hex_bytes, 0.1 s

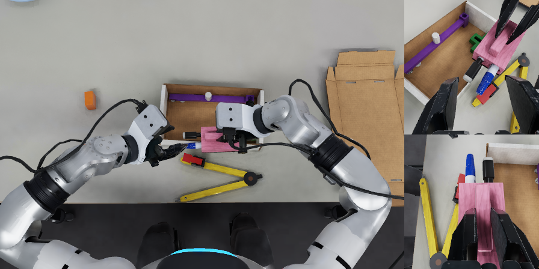R 38 817 240, -66 75 -3, -2 2 100, 14. L -51 797 229, 70 61 36, 56 -17 -81, 45. Camera 938, 0 96 28, 100 0 0

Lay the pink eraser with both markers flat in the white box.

81D8378307DF80682CFFF7EA7AD7EB84B7EF7C8764
